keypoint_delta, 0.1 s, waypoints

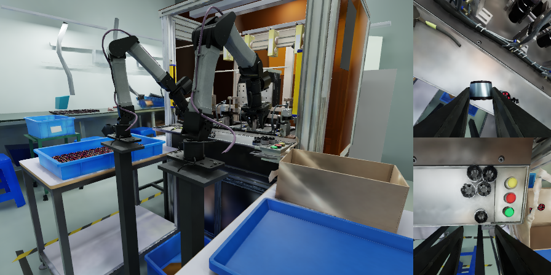R 214 146 928, 17 97 19, 76 -1 -65, 48. L -83 150 1183, 38 75 55, 93 -33 -19, 34. Camera 376, 0 21 98, 100 0 0

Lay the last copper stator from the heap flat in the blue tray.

R500502499494500500500500493 L470501502463527488524504473
